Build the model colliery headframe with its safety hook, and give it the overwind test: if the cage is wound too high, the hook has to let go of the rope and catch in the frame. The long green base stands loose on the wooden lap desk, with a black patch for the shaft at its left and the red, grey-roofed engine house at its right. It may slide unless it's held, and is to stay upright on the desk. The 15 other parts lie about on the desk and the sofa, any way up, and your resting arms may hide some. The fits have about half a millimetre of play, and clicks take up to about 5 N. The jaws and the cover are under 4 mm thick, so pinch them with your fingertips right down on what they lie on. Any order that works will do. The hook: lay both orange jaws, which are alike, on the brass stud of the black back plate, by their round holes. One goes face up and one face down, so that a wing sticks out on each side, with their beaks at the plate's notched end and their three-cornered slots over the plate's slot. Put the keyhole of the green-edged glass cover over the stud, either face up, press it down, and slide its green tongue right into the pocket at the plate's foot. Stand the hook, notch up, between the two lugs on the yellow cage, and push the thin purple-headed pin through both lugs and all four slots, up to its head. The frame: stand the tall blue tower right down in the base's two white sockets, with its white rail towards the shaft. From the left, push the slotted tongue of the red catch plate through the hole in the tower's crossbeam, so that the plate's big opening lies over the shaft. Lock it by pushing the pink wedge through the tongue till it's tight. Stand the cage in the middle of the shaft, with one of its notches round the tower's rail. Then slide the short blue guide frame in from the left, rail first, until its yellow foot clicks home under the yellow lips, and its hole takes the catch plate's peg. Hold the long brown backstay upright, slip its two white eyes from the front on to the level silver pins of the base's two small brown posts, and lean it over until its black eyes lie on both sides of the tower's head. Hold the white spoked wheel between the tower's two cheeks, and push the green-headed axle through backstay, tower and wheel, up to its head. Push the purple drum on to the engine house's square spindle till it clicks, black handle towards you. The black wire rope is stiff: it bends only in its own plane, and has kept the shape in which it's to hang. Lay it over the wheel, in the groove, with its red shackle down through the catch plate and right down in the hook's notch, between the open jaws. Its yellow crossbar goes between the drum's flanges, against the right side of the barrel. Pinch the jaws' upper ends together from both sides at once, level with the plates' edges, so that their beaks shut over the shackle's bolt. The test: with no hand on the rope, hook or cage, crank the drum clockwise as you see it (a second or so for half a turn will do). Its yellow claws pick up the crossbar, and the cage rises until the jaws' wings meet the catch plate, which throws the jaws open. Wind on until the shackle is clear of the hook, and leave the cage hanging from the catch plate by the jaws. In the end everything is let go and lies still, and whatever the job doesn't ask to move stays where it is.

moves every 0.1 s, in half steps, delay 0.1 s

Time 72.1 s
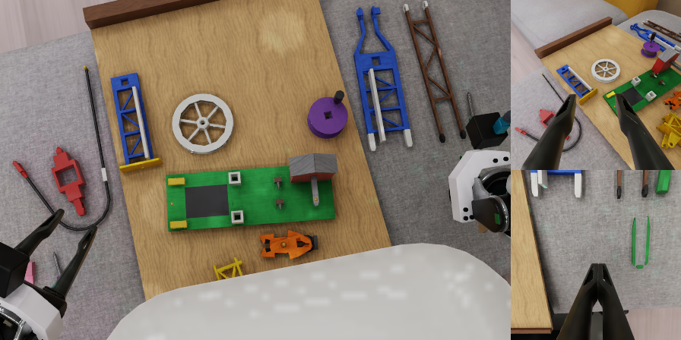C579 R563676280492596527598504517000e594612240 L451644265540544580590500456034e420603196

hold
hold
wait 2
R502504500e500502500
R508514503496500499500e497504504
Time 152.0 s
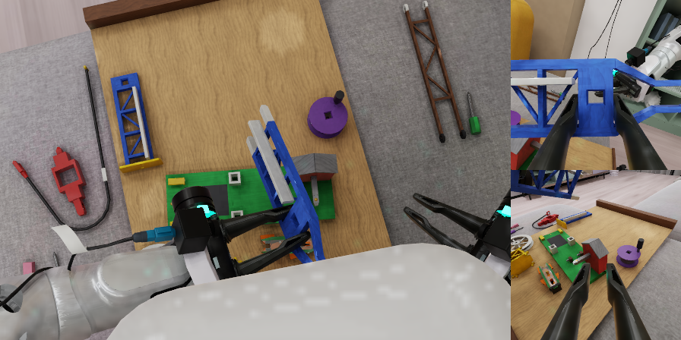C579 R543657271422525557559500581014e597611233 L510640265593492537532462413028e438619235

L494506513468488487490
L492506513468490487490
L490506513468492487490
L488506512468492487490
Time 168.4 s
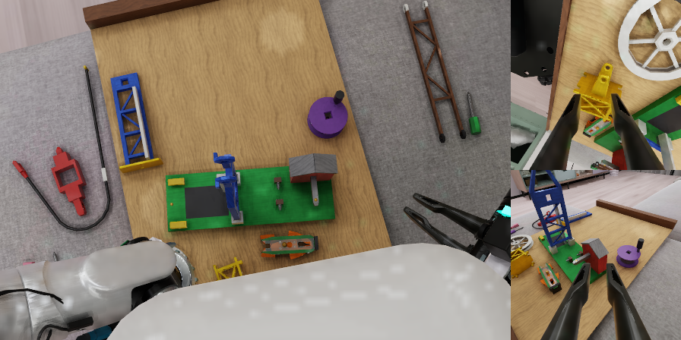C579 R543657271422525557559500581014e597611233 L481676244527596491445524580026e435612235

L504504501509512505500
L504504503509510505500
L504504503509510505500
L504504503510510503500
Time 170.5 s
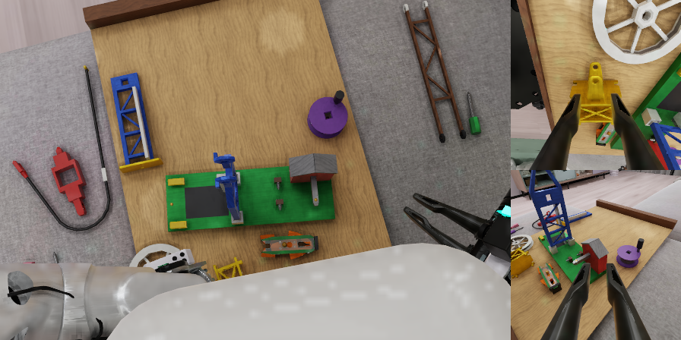C579 R543657271422525557559500581014e597611233 L482679245515599506465500594026e440614239

L500506498
L500504498
L500506498
L500506498
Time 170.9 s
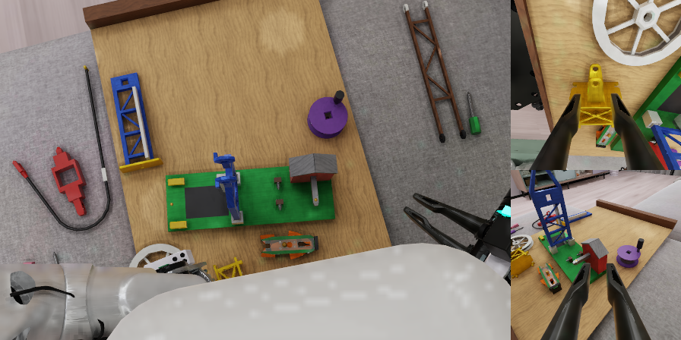C579 R543657271422525557559500581014e597611233 L482680245515599506465499594026e441614239

L500506498
L502506498
L502506498498502498500
L500504498
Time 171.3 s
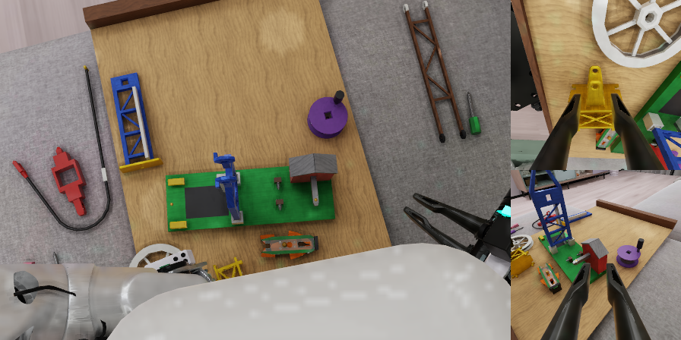C579 R543657271422525557559500581014e597611233 L482681245515599506465500594026e441615239

L498504498
L500506498
L500508498
L502506498
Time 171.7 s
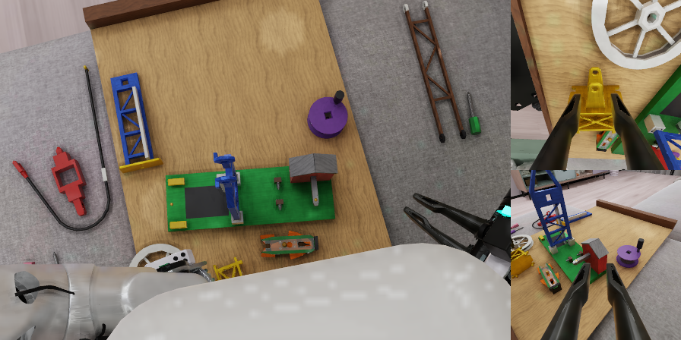C579 R543657271422525557559500581014e597611233 L482682245516599506465500594026e441615239

L502506498
L502506498
L500506498
L501506496
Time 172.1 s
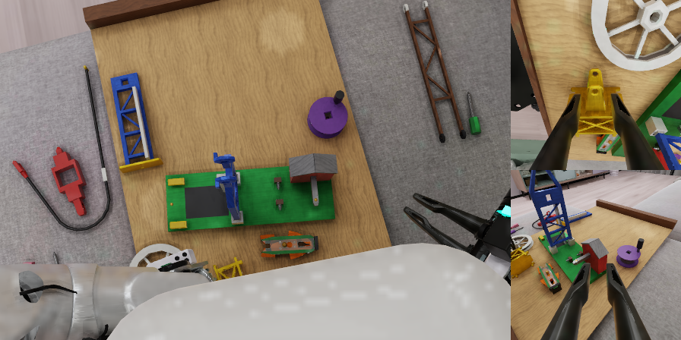C579 R543657271422525557559500581014e597611233 L483683245516599506465500594026e442616239

L501506496
L502506498
L502506500
L502506498
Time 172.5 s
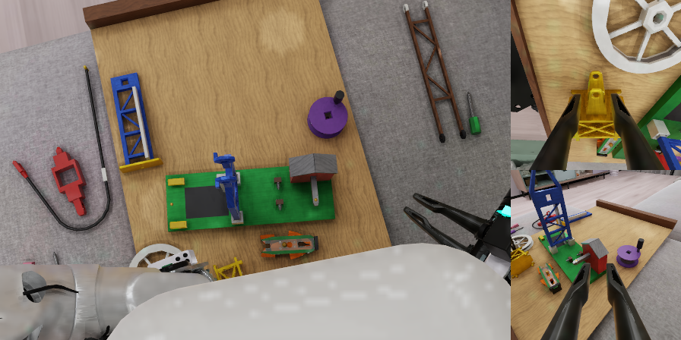C579 R543657271422525557559500581014e597611233 L483685245516599506465500594026e442617239

L500504498498500500474
L500502498498500500474
L500502498500500500484
L500502498500500500484
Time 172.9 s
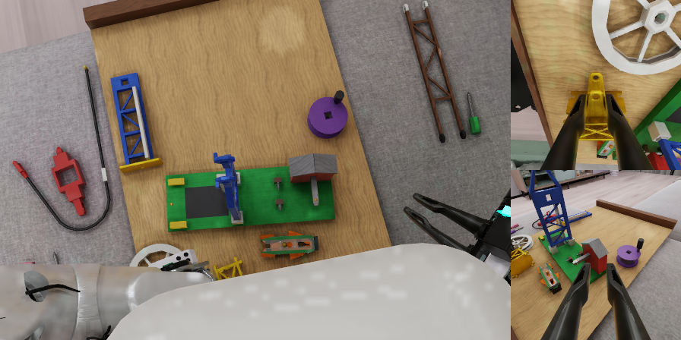C579 R543657271422525557559500581014e597611233 L483685245516599505465500594016e442617239

L500500498500500500484
hold
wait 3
L500486498
L500472498
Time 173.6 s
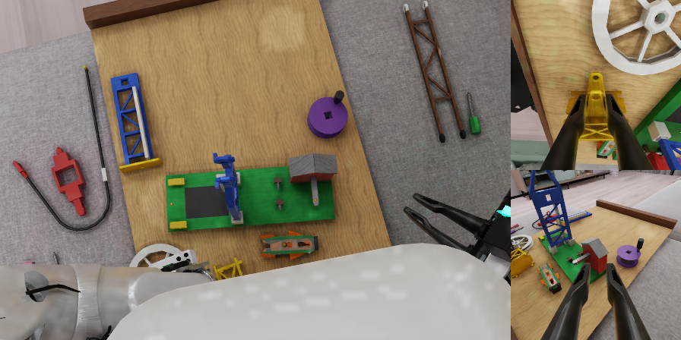C579 R543657271422525557559500581014e597611233 L483685245516599505466500594016e442617239

L499470504493490493490
L497474504488482486490
L497484506485478482490
L497490506481476479490
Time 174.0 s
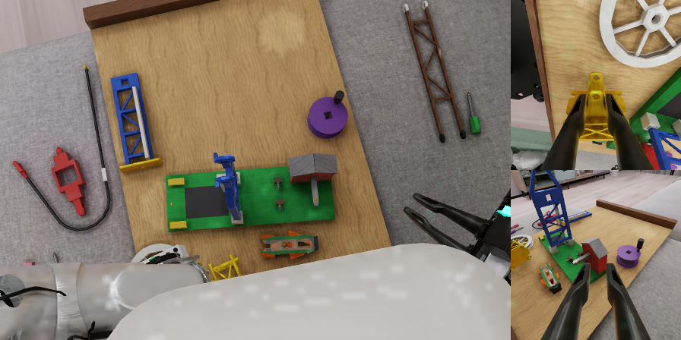C579 R543657271422525557559500581014e597611233 L482679245522598501458509590016e439614238

L495494505479474481490
L493494503479474481490
L495494505481472479490
L495494505481472479490
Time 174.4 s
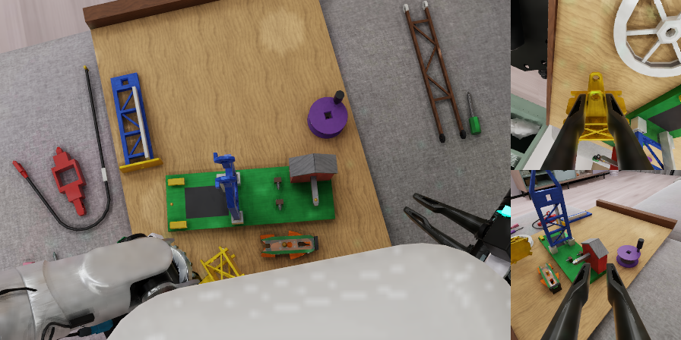C579 R543657271422525557559500581014e597611233 L482678246537593491445529578016e435614234

L495494505479474479490
L495492505479474479490
L495492505481474481490
L495494505481474481490
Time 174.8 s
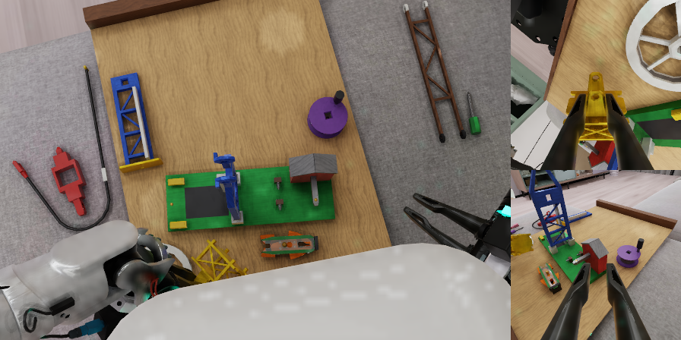C579 R543657271422525557559500581014e597611233 L481676247552584486437549561016e432615231

L495494505479472479490
L495494505479472479490
L495494505481474481490
L495492505481474481490
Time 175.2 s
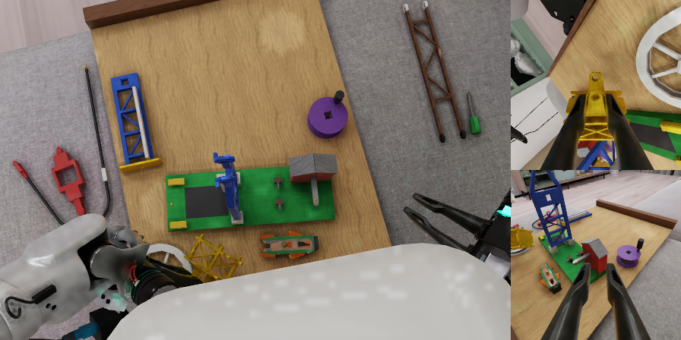C579 R543657271422525557559500581014e597611233 L480675249567573486436566539016e431616229

L495492505479474479490
L493494505479474479490
L495494505481472479490
L495494507481472479490
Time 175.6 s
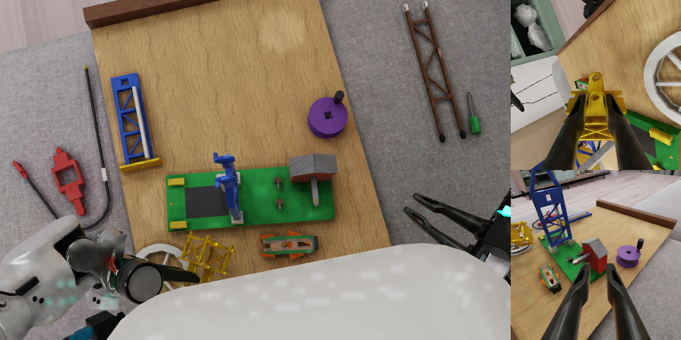C579 R543657271422525557559500581014e597611233 L479673250579560490441579516016e431618227

L497494508481472479490
L497494508483472479490
L497494508483472479490
L497496508483472479490
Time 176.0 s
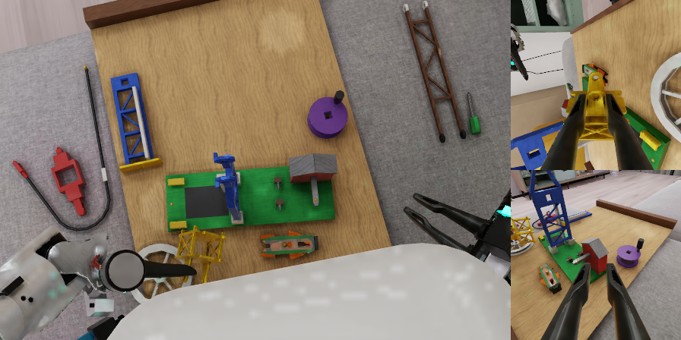C579 R543657271422525557559500581014e597611233 L478672252588547500453588494016e430620224

L499496508485472480490
L499496508485472482490
L499496510485470482490
L498498512485470480490
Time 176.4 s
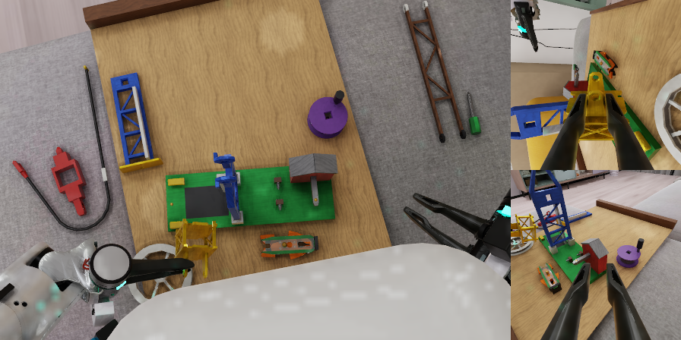C579 R543657271422525557559500581014e597611233 L478671254593534514470592475016e430623222

L499498510485470480490e502520476
L500498510485470480490e502520474
L499498508485468480490
L499498510485468480490
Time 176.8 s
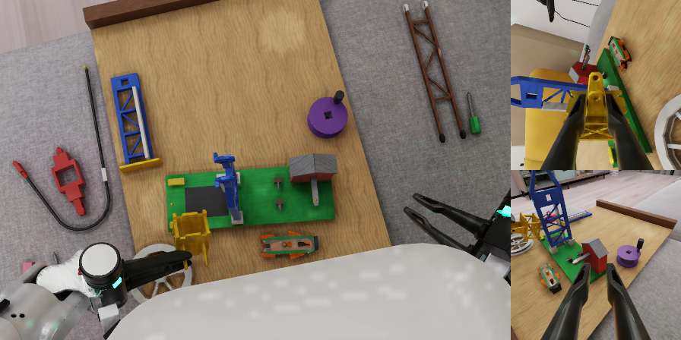C579 R543657271422525557559500581014e597611233 L478670256592523532491591460016e431626218

L500496510485470480490
L500498510487470480490
L500498510487470480490
L501498508485470480490
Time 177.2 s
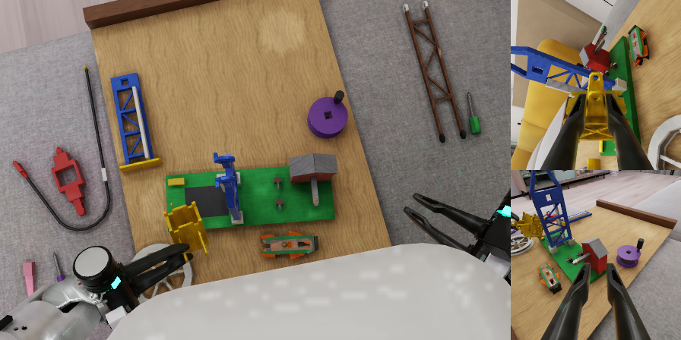C579 R543657271422525557559500581014e597611233 L478670259585515550514586451016e431628215

L500496510485470480490
L500496510487470480490
L503498509487470478490
L503498509487470478490e510520475
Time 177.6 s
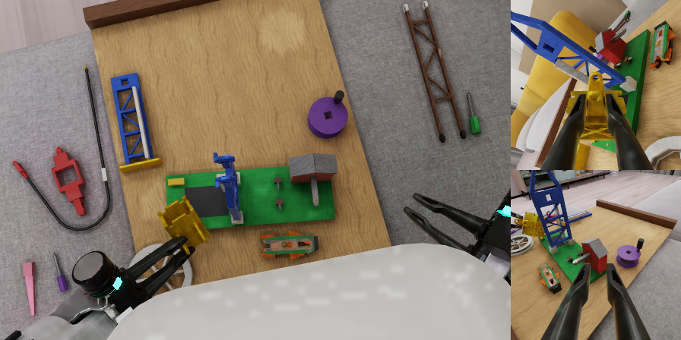C579 R543657271422525557559500581014e597611233 L478669261574509567538577448016e432631212

L501498508487472478490e512520473
L501500508485472476490
L501500508485472476490
L501498508487470478490
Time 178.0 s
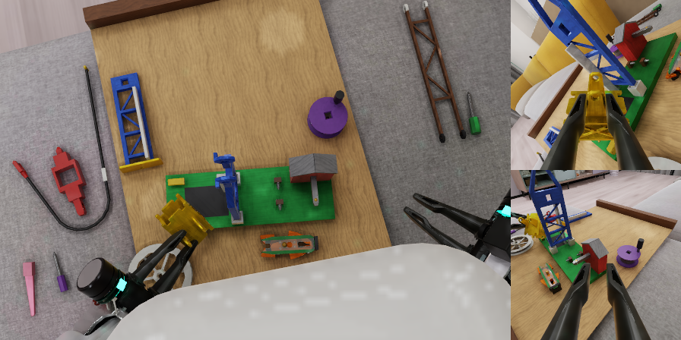C579 R543657271422525557559500581014e597611233 L477669263559506580560563451016e434634208

L501500508489470478490
L503500509489472476490
L503500509490472474490e526524474
L503498509490472474490e529524468
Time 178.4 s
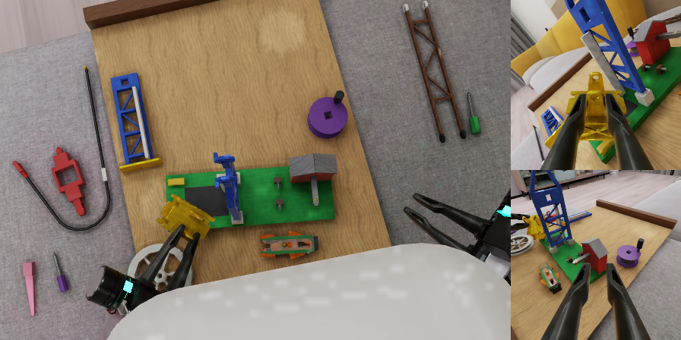C579 R543657271422525557559500581014e597611233 L478669265542504591579548461016e437637205

L501502506488470474490
L501500506488470474490
L503500507489472476490
L503500509489472476490
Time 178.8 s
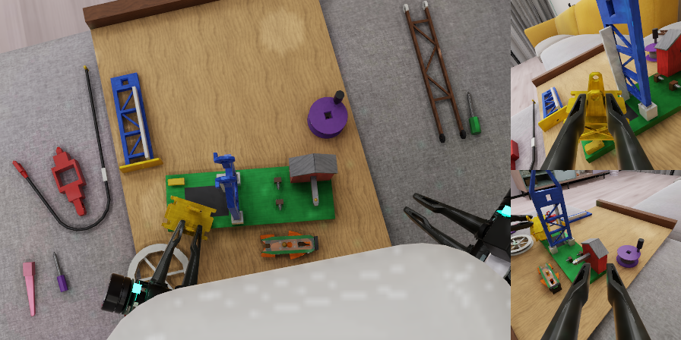C579 R543657271422525557559500581014e597611233 L478669267522507597593529477016e443642200

L501500508490472474490e545520472
L501500506490472474490e549522469
L499504504488470474490
L501502508489470476490
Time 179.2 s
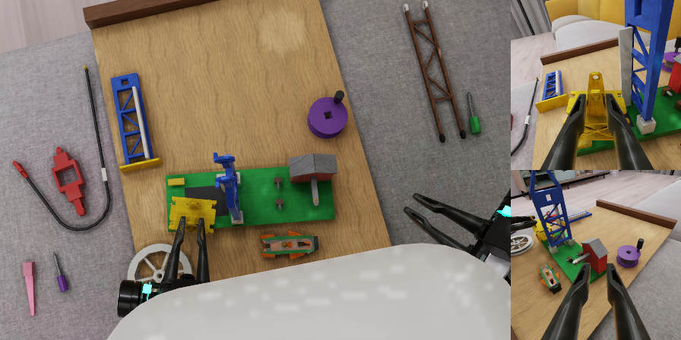C579 R543657271422525557559500581014e597611233 L478670269504512599599511495016e451645196

L501502508494482485490
L501502508499496494490e530506490
L499504510e528506488
L497508506498496498490
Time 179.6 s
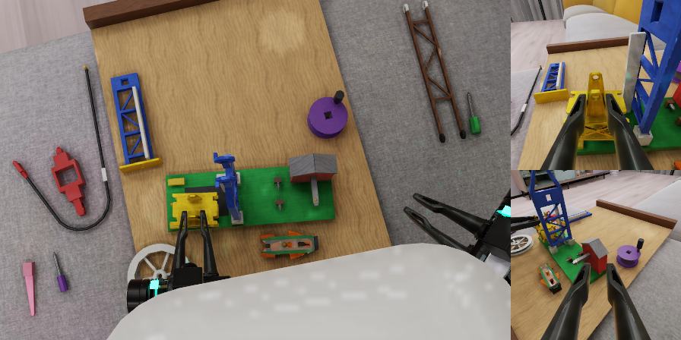C579 R543657271422525557559500581014e597611233 L478670271496516599600502504016e457647195

L499504506
L499502506
L499502508
L499502506e521504493
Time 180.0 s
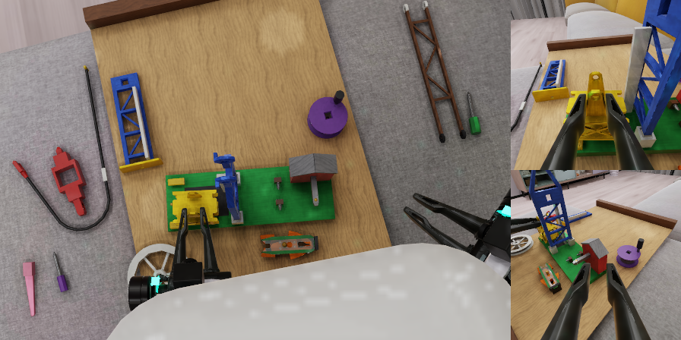C579 R543657271422525557559500581014e597611233 L478672272494516598600501505016e460648195

L497500506500498500490e524504491
L498504502
L499504504
L499502506500500498490
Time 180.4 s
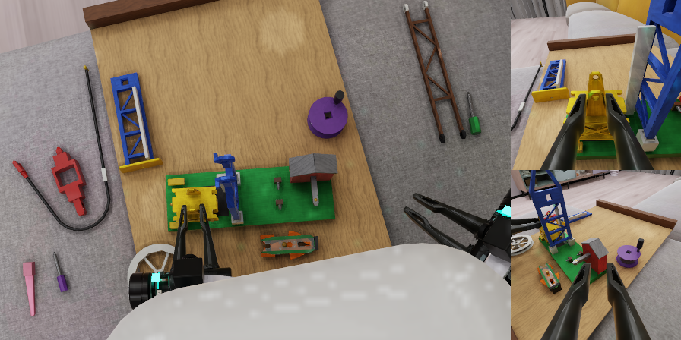C579 R543657271422525557559500581014e597611233 L478672273494517598600501506016e462648195

L499500506
L499502506
L499502506500498500490e516502498
L497500506e516502498
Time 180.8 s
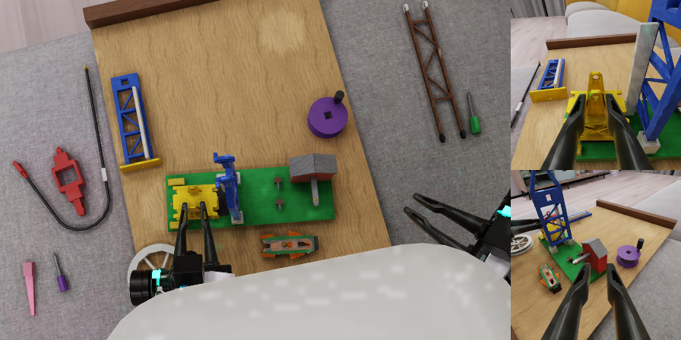C579 R543657271422525557559500581014e597611233 L478673274494517598600501506016e463648196

L498504502
hold
hold
hold
